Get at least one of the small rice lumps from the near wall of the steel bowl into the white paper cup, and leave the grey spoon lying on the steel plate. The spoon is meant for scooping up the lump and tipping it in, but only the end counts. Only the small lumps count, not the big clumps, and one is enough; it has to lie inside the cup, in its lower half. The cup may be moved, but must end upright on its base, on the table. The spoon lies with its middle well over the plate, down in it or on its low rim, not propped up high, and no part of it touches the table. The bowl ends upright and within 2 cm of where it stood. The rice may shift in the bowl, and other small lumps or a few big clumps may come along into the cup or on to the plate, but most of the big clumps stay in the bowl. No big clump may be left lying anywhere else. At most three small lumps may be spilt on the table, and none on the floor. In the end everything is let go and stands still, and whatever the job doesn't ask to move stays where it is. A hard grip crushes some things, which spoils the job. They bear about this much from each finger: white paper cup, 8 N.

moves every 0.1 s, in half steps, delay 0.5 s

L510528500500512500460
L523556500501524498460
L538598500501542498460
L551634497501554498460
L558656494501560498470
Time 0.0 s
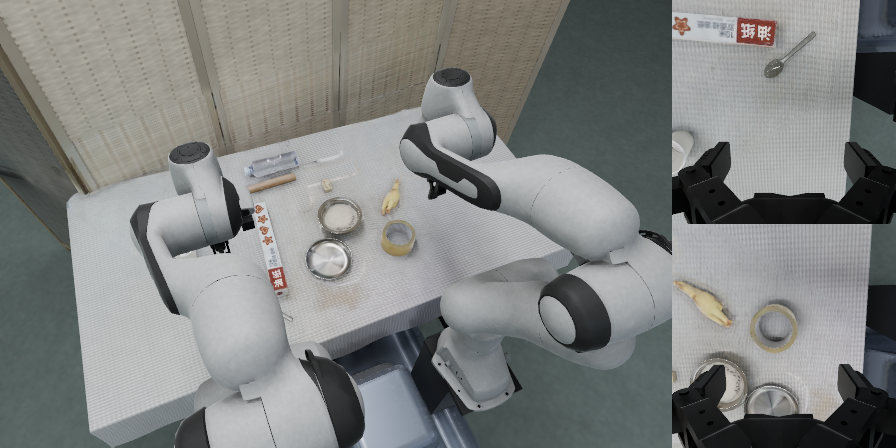C556 R555729433501600504534504406085e596648319 L437734384499600495534496406085e480647277

L559664493500564497484
L559662493500564497500
L556660493498566496500
L552652495498562496500
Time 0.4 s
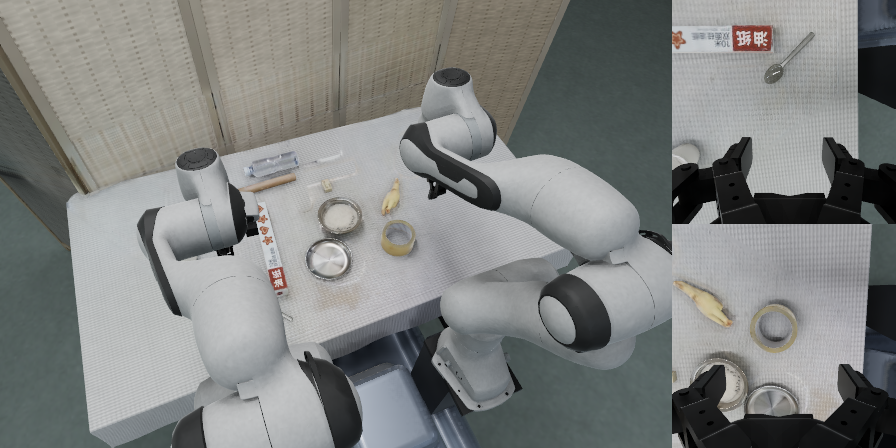C556 R555729433501600504534504406085e596648319 L440740384498600497523497403047e479647277

L549648495498560496500
L542632495497552498500
L538618494496546499500
L528592494496536499500
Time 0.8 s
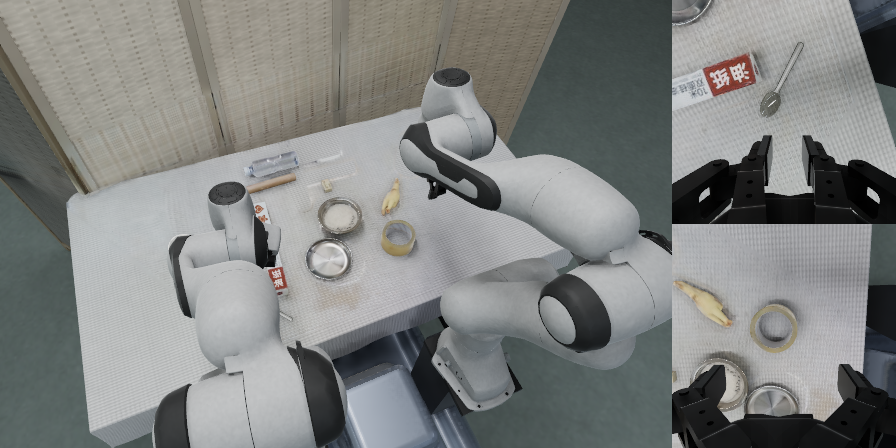C556 R555729433501600504534504406085e596648319 L449762384498600500491499400024e474644282

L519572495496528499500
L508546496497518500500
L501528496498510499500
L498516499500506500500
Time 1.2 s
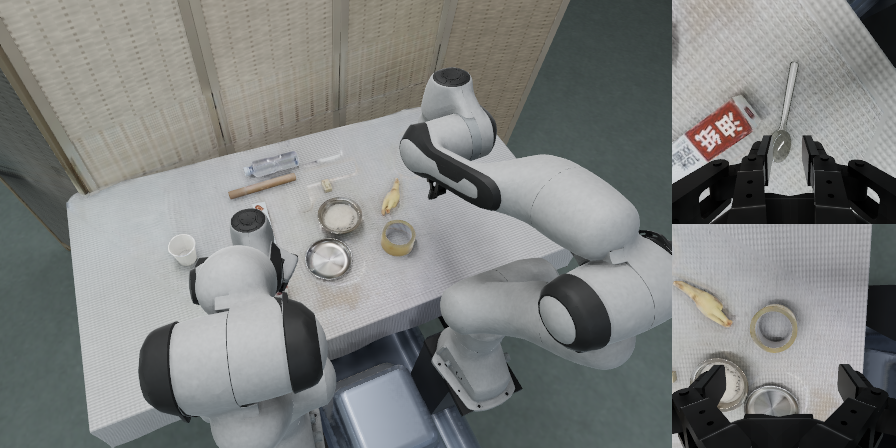C556 R555729433501600504534504406085e596648319 L456779384499600502466501406024e469640296

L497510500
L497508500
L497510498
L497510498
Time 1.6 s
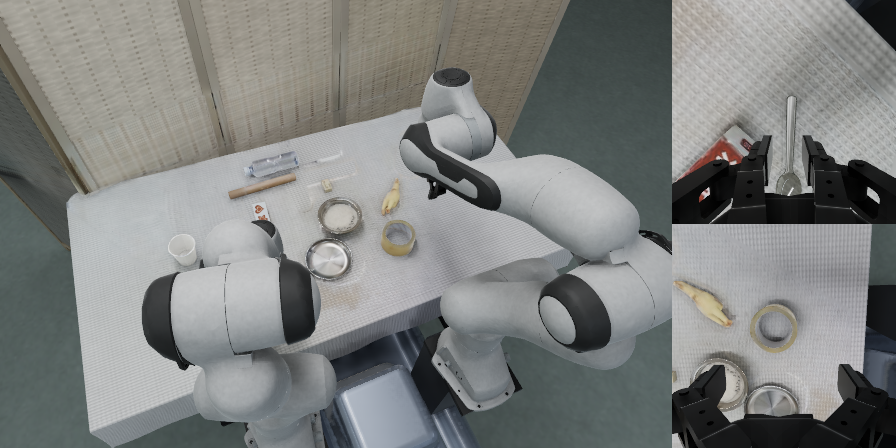C556 R555729433501600504534504406085e596648319 L460790384500600500452500412024e467639311

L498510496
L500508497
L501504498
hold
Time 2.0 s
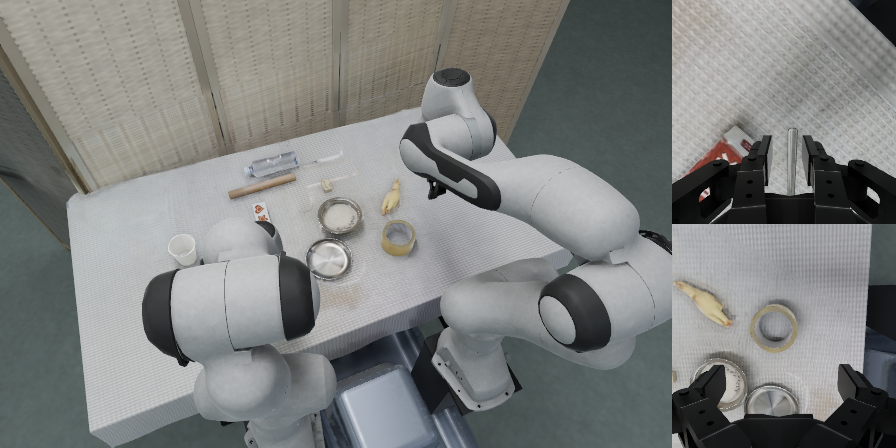C556 R555729433501600504534504406085e596648319 L460790384500600501452500413024e467639312

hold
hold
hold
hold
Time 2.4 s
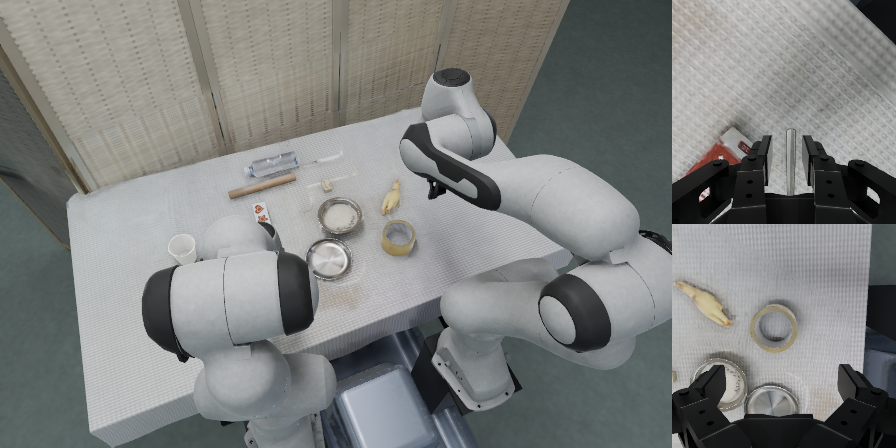C556 R555729433501600504534504406085e596648319 L460791384500600500450500413024e466639314

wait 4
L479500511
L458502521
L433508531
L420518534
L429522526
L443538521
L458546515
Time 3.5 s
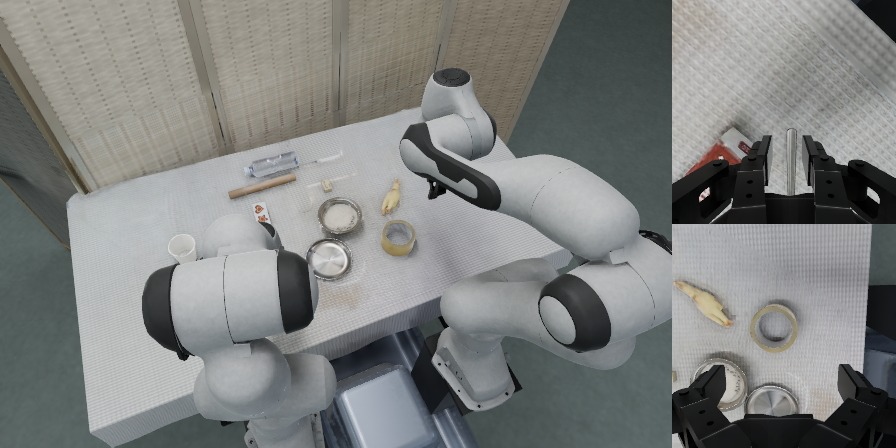C556 R555729433501600504534504406085e596648319 L459791384500600501450500413024e466639315

L470546512
L478548508
L484544505
L488538503
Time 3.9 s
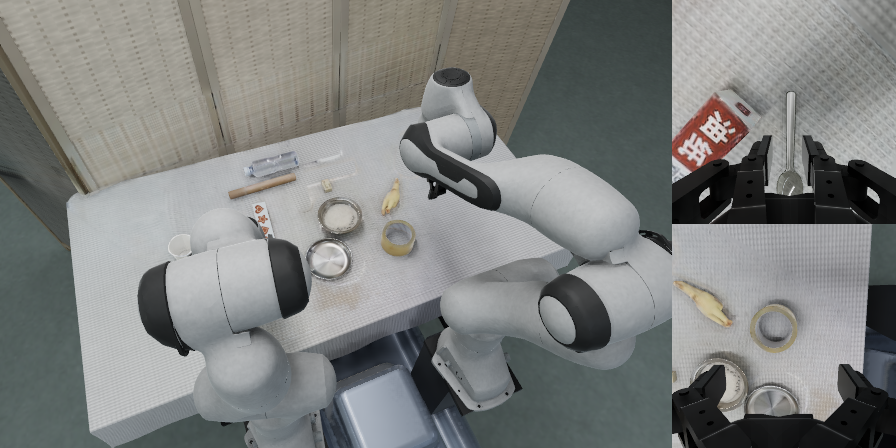C556 R555729433501600504534504406085e596648319 L450791389500600502451502413024e464640319

L492530501
L493528502
L496526502
L498528503
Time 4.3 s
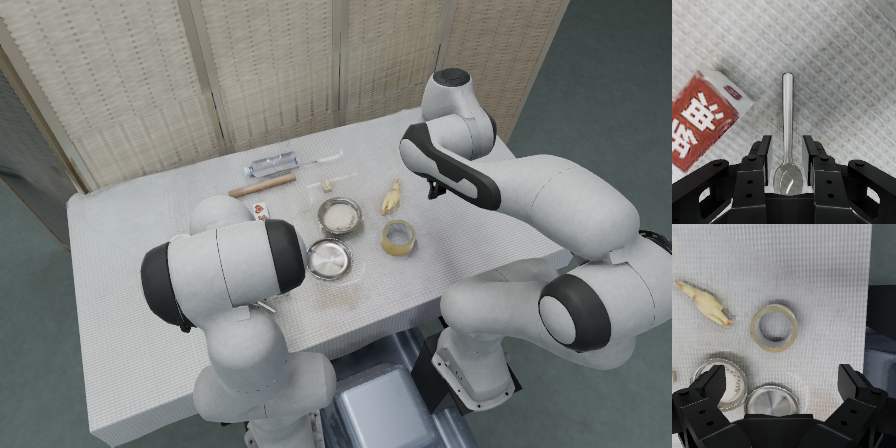C556 R555729433501600504534504406085e596648319 L446796390499600501450500414024e462641327

L499528502
L499524502
L499518502
L498512503
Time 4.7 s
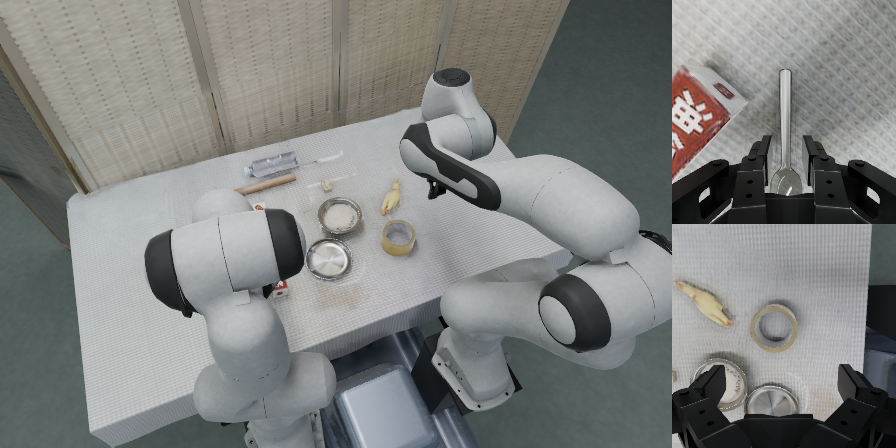C556 R555729433501600504534504406085e596648319 L445800390499600501449500414024e462643333

L498510503
L498508503
L499508502
L499508502
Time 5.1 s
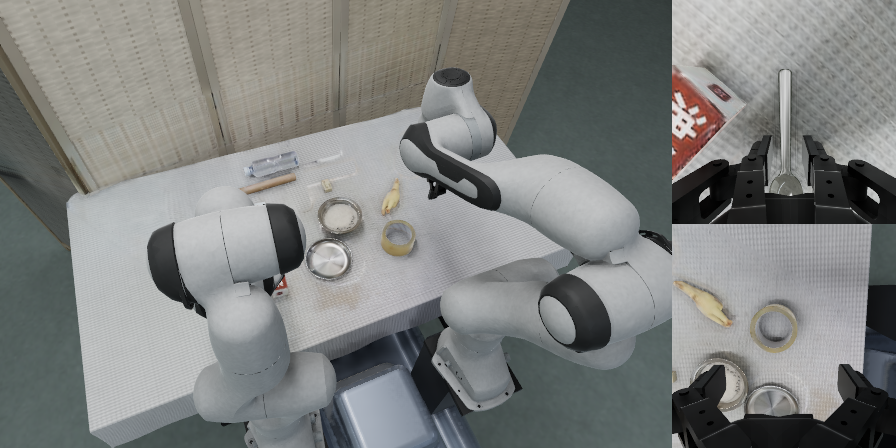C556 R555729433501600504534504406085e596648319 L445802390499600501449500414024e462644336

L500506500
L500504500
hold
hold
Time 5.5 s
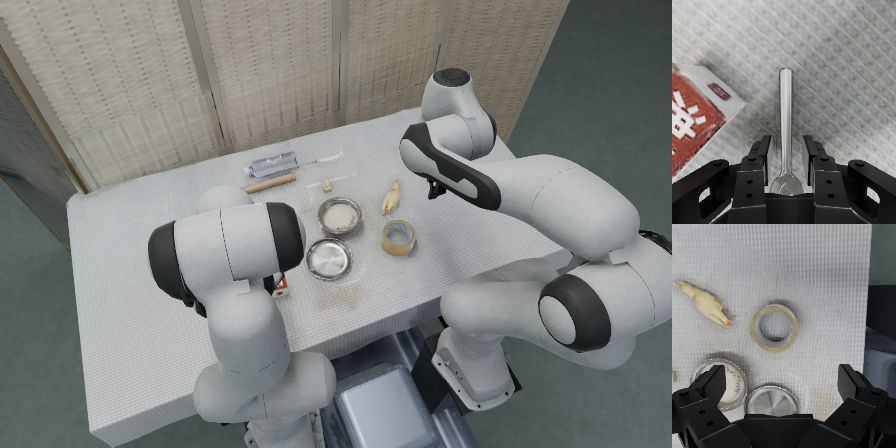C556 R555729433501600504534504406085e596648319 L445803391499600501450500414024e461644337

hold
hold
L500498500500500500476
L500498500500500500476
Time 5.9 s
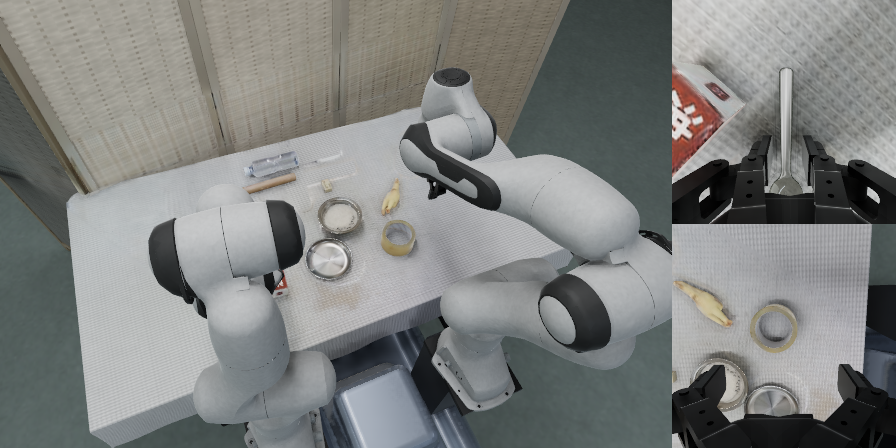C556 R555729433501600504534504406085e596648319 L445804391500600500450500413024e461645338

L500498500500500500478
L500498500500500500492
L500498500500500500492
L500498500500500500492
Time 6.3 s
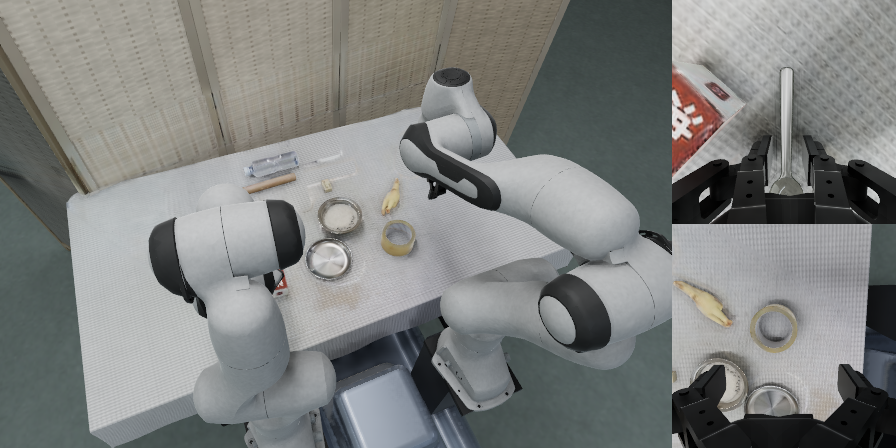C556 R555729433501600504534504406085e596648319 L445804391500600500450500413023e461645339

L500470500
L500442500
L526416512498500499492
L556396523498500496492
L595410541498498496492
L622436552496500495492
L635464557494500495492
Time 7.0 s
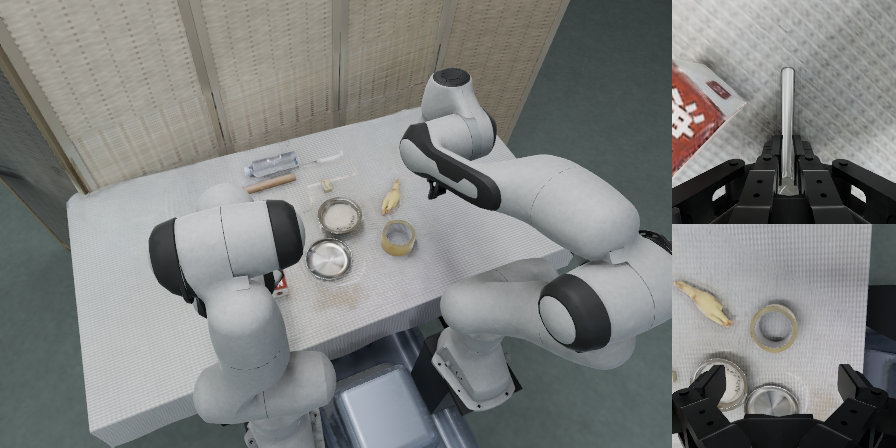C556 R555729433501600504534504406085e596648319 L445803391500600500450500413008e461644337

L640484561492498494492
L636494563491496493492
L634500566491496493492
L631504566491496493492
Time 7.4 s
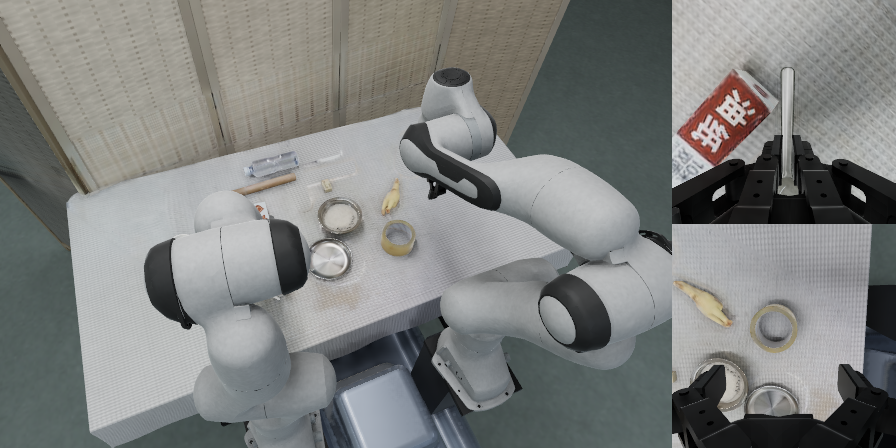C556 R555729433501600504534504406085e596648319 L451792396502600500450501414008e464641327

L631506569489496494492
L626510566488496493492
L622514565488496493492
L595534551489496494492
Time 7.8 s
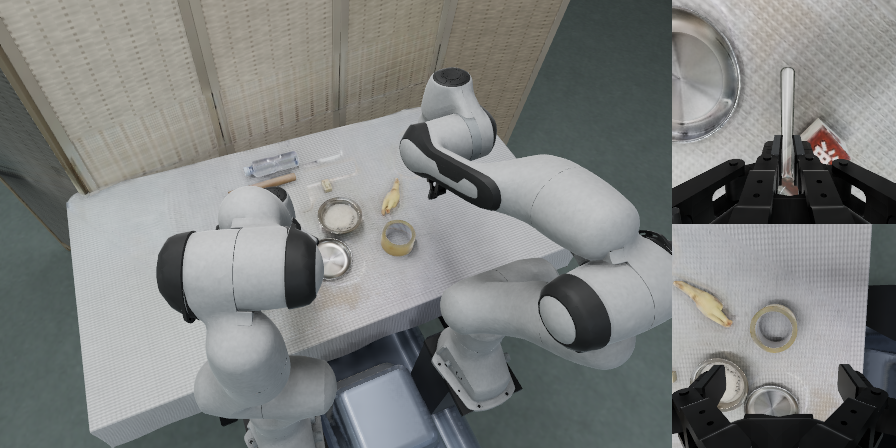C556 R555729433501600504534504406085e596648319 L472787406505600500449502414008e468641327

L569554539491496498492
L538560520493494499492
L520556510494494501492
L511538506497494500492
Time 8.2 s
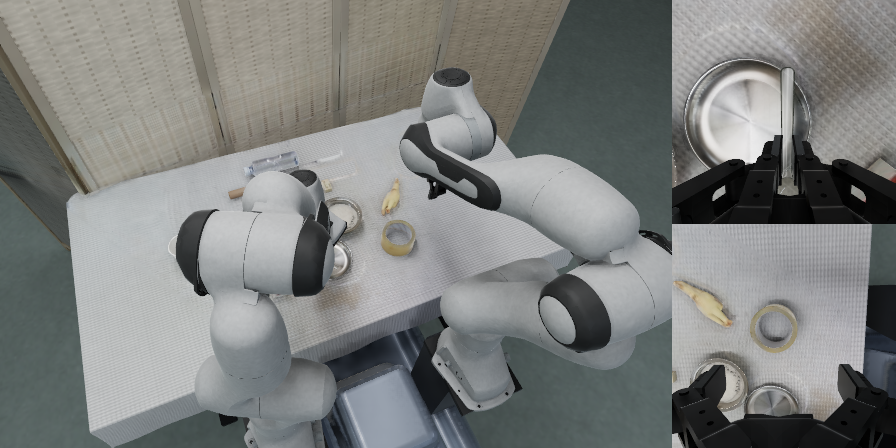C556 R555729433501600504534504406085e596648319 L491786416509600498448502414008e472643335

L508518503
L508504503
L508498503
L508496503
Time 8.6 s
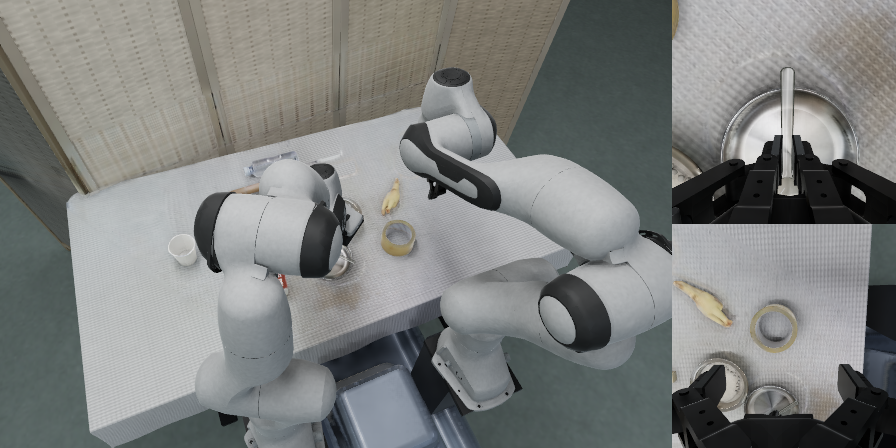C556 R555729433501600504534504406085e596648319 L501792421511599494448501414008e475648345

L506498502
L507498501
L506498499
hold
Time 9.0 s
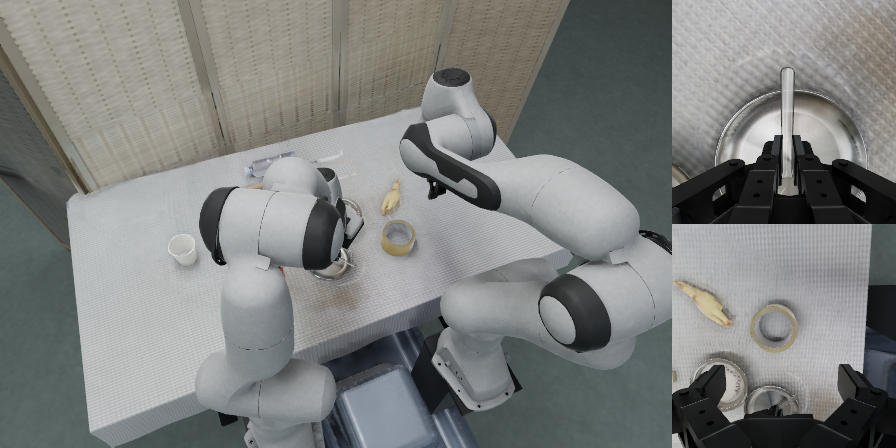C556 R555729433501600504534504406085e596648319 L501796421511599493449500414008e475650349

hold
hold
L497500500
L497500500
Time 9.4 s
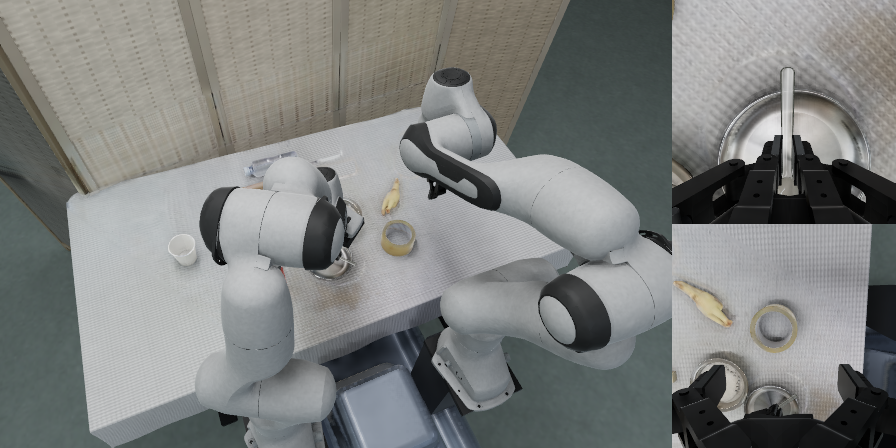C556 R555729433501600504534504406085e596648319 L502796422511599493450500413008e476650349

L496500499
L496500499
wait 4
L491508498
L484514498
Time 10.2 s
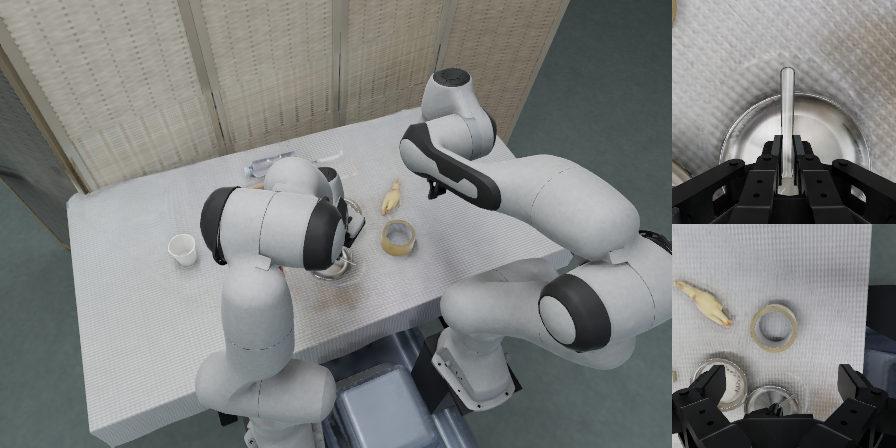C556 R555729433501600504534504406085e596648319 L502796422511599494451500413008e476650349

L480520497
L479522494
L483522492
L486522492
L491524493
L492526494
L492528494
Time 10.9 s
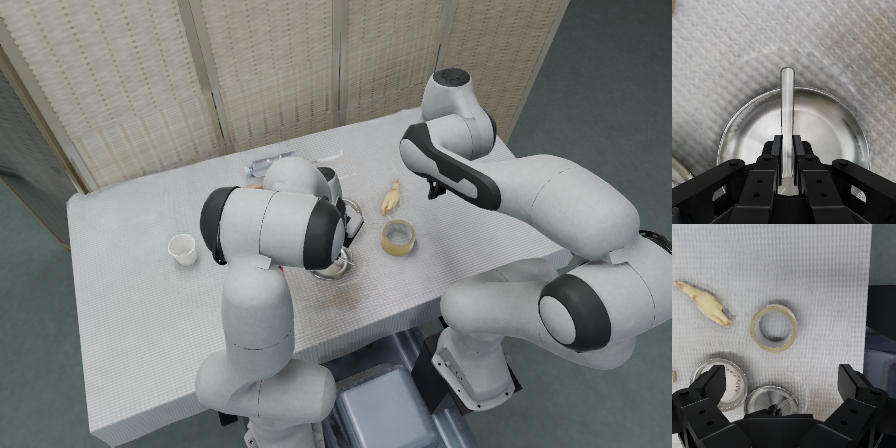C556 R555729433501600504534504406085e596648319 L501796422511599494451500413008e476650349

L492524494
L494518495
L494512495
L494508498
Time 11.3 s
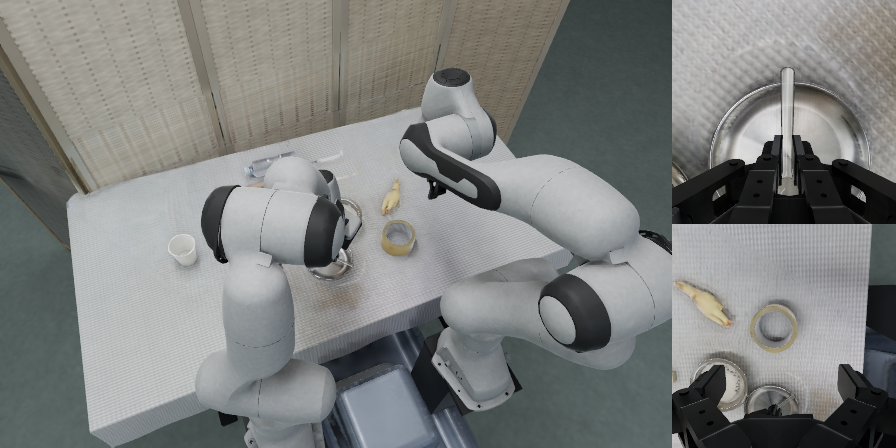C556 R555729433501600504534504406085e596648319 L500799422510599494452500413008e476651350

L494506498
L494506498
L494506498
L495506496
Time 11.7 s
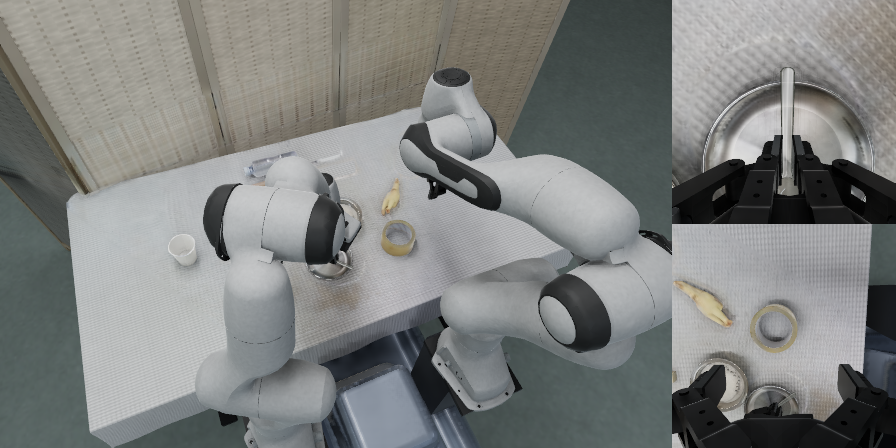C556 R555729433501600504534504406085e596648319 L500801422510599494452499413008e476652352

L500504497
L502502497
L504502495
L504502495
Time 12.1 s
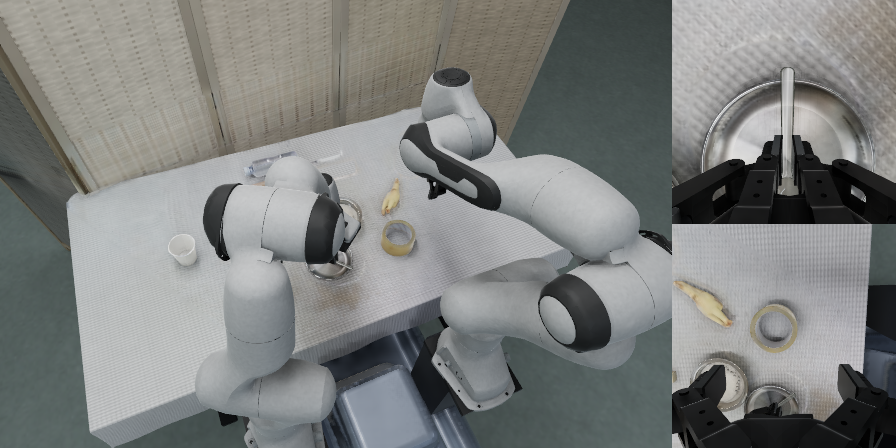C556 R555729433501600504534504406085e596648319 L499801422510599494451500413008e476652352

L504502495
L504502495
L504502495
L504502495
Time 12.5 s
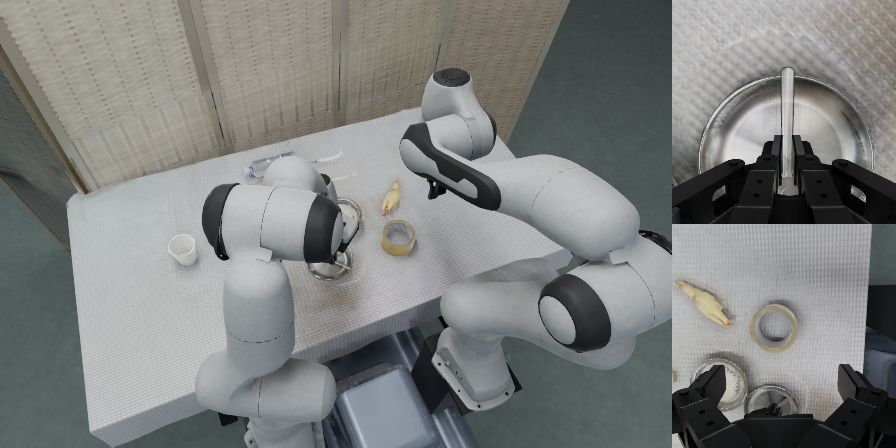C556 R555729433501600504534504406085e596648319 L498802422511599494450500413008e475652353

L502502497
L502502497
L502502497
L501502496500500500516
L501502496500500500516
L500502497499500502516
L499498502500500500506
L495494509
L496492512
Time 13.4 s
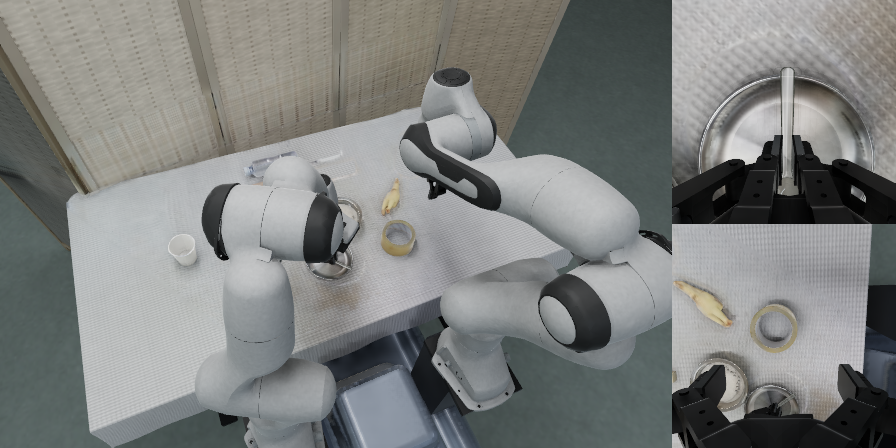C556 R555729433501600504534504406085e596648319 L499802422511599494450500413008e475652353

L496492512
L495492509
L497492508
L498494506
